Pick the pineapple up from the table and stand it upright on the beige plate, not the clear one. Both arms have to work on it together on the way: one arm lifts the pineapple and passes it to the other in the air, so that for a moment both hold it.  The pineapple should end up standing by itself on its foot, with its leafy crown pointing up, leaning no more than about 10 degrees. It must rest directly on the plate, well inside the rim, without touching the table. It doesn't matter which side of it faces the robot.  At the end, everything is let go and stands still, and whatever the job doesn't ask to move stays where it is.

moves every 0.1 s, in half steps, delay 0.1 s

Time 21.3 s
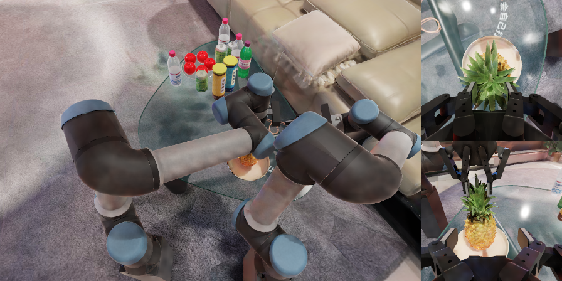C557 R574711397409541507508500600085 L542713393507600501493502400039

R511498498 L499514497
R511500498 L501514498
R511500498 L500514500
R511500498 L500514500
R511500499 L500514500
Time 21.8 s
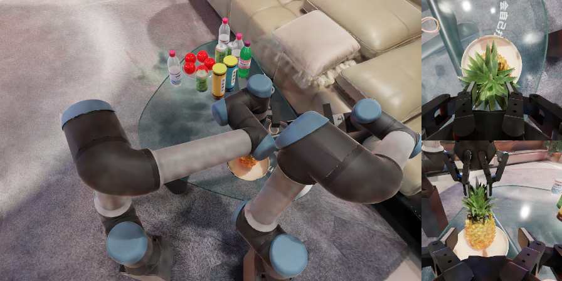C557 R575711397409541507508500600085 L542715393507600501493502400039

R511500499 L500514500
R509500499 L498514499
R509500499 L498514499
R510500497 L498514499
R511500498 L498512499
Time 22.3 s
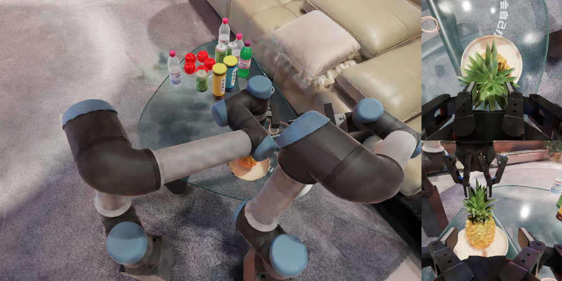C557 R577710397409541507508500600085 L541716393507600501493502400039

R511500498 L500512500
R509500499 L500512500
R507500498 L500510500
R504502499 L500510500
R504502499 L500508500
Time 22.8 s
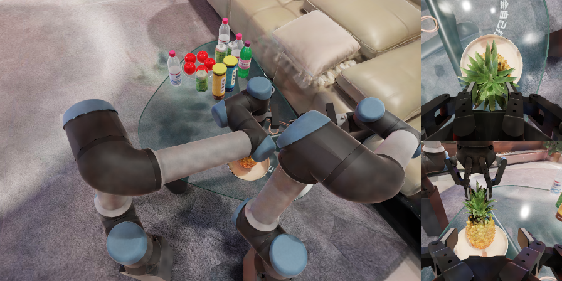C557 R578710397409541507508500600085 L541717393507600501493502400039

R503502499 L498506499
L498506499
L501504498
hold
hold
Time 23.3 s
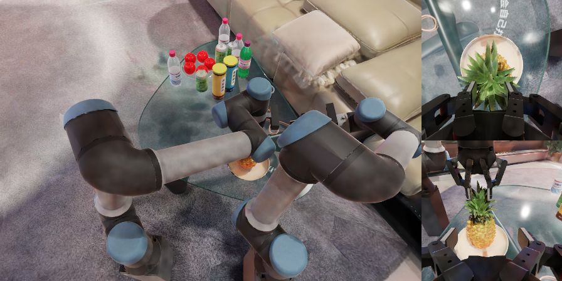C557 R578710397409541506507500600085 L541718393507600501493502400039

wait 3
L500504500
L502508501
L502510501
L502512501
L500512500
L500510500
L500508500
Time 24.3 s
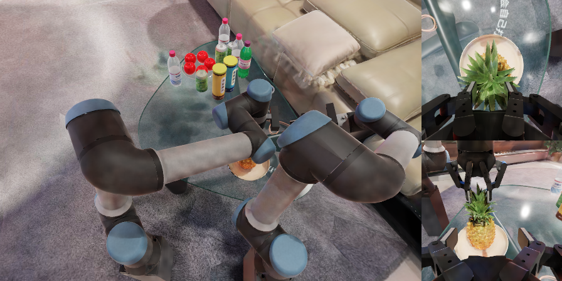C557 R578710397409541507507500600085 L542719393507600501493502400039

L500504500
hold
hold
L500500500500500500540
L500500500500500500540
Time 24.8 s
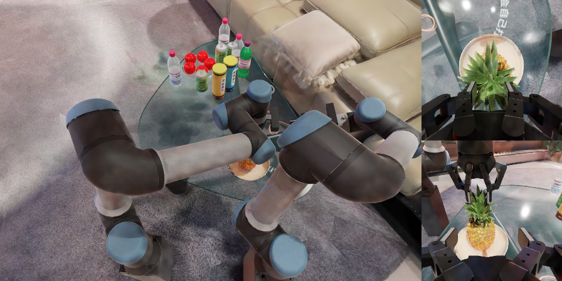C557 R578710397409541507507500600085 L542720393507600501493502400039

L500500500500500500540
L500500500500500500540
L500498500500500500539
L498496499500500500525
L498486499500500500511
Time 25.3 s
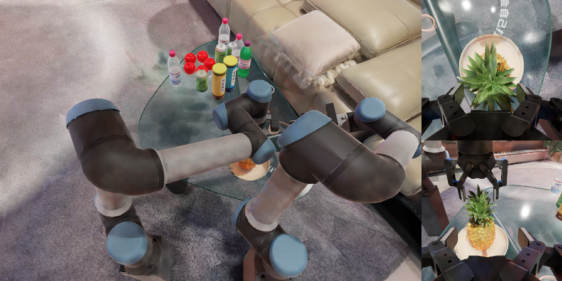C557 R578710397409541507507500600085 L542720393507600501493502400079

L498474499501500498506
L498462499
L498450499500500494500
L500444500499500489500
L500442500499500489500
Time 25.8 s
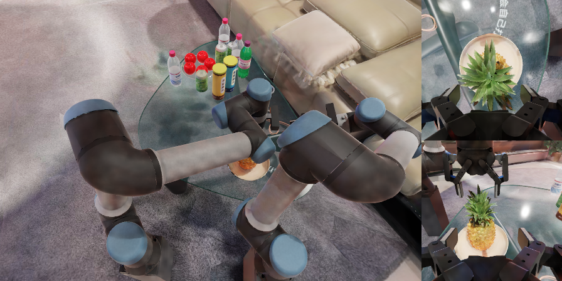C557 R578710397409541507507500600085 L541717392507600501492502400085

L499442502500500487500
L499440502500500487500
L497440501500500487500
L497438501500500487500
L497440501500500487500
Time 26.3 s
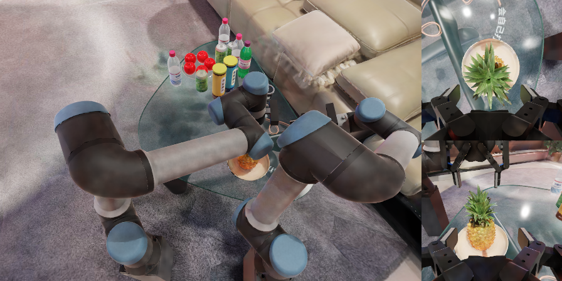C557 R578710397409541507507500600085 L541709392513599500492501400085

L499452504501500492500
L499464504500500494500
L499474504
L499482504
L499484502
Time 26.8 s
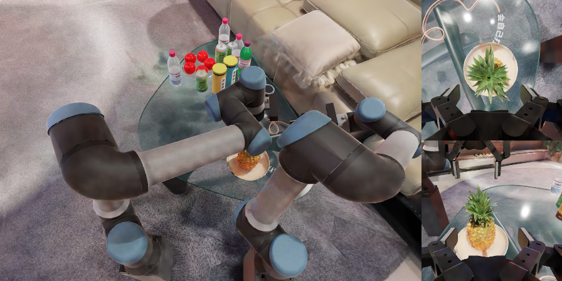C557 R578710397409541507507500600085 L541705392515599500492501400085

L499486502
L499488502
L499492502
L499496502
hold
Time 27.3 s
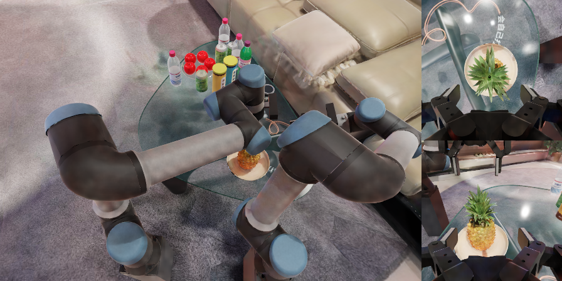C557 R578710397409541507507500600085 L541703392517599500492502400085

hold
hold
hold
hold
hold
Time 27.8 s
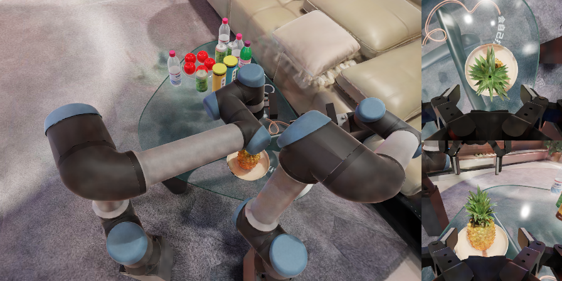C557 R578710397409541507507500600085 L541703392517599500492502400085

hold
hold
hold
hold
hold
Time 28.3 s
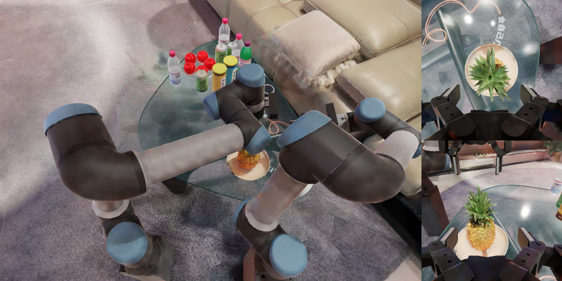C557 R578710397409541507507500600085 L541703393517599500492502400085

hold
hold
hold
hold
hold
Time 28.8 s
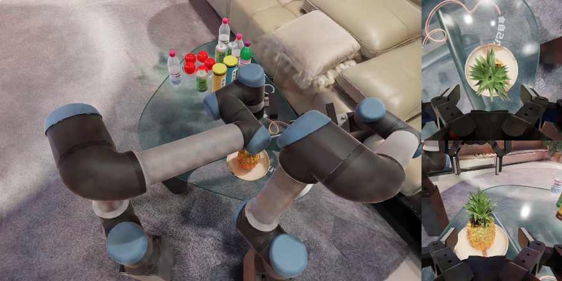C557 R578710397409541507507500600085 L541703393517599500492502400085

done
